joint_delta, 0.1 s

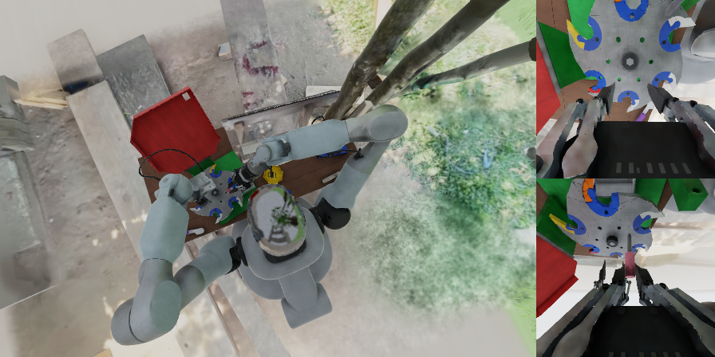R joints -100 -55 91 129 -75 22 23, 229 125 649, -12 70 -71, -98 -18 0, 16. L joints 51 69 -29 -133 -83 20 52, 255 236 599, 1 -5 -100, -98 -18 0, 55. Camera 51 23 1626, 17 -7 -98, -37 -93 0

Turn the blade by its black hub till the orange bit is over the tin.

R483444519489530486456484 L482485553513551473526505
